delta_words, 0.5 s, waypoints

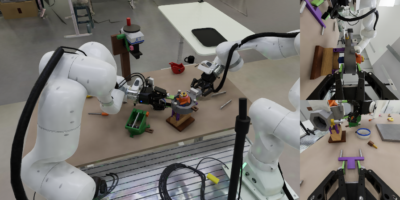R 253 816 958, -65 51 -56, -65 0 76, 44. L 108 707 786, 97 0 -26, 0 -100 0, 49. Camera 834, 0 66 75, 100 0 0

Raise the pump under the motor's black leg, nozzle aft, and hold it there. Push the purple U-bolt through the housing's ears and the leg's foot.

R left 2 down 1 near 2 cw 1 close 40 L right 3 up 1 near 1 tipaway 0 close 40
